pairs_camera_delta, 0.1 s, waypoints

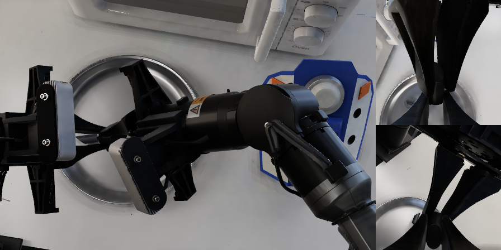R -85 15 635, -76 10 64, -35 -90 -27, 13. L -109 17 649, 73 1 68, 6 100 -8, 12. Camera 893, 0 -22 -98

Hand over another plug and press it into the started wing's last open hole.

R: position x=+0 y=+0 z=+0 rotation rx=+0.3 ry=-0.1 rz=+0.1 grip=-6 | L: position x=-1 y=+0 z=+0 rotation rx=+0.1 ry=+0.1 rz=+0.4 grip=+21
